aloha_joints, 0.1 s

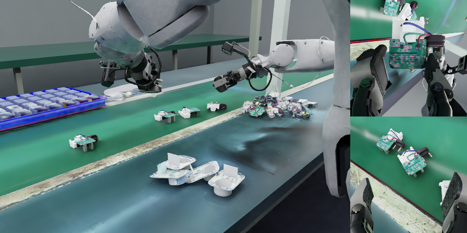R joints -76 -58 73 -88 -45 -21 26, 509 -176 112, 69 59 -41, 54 -81 -25, 92. L joints 32 -57 -31 -66 -38 22 -45, 539 91 160, 26 -75 -61, 35 -52 78, 45. Camera -154 734 355, 65 -69 -31, -73 -69 0
[0.560, -0.989, -0.541, -1.145, -0.667, 0.380, -0.791, 0.37, -1.321, -1.013, 1.275, -1.540, -0.789, -0.359, 0.447, 0.76]

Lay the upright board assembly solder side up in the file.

[0.551, -0.956, -0.508, -1.207, -0.584, 0.389, -0.726, 0.24, -1.287, -0.990, 1.275, -1.523, -0.829, -0.347, 0.542, 0.76]
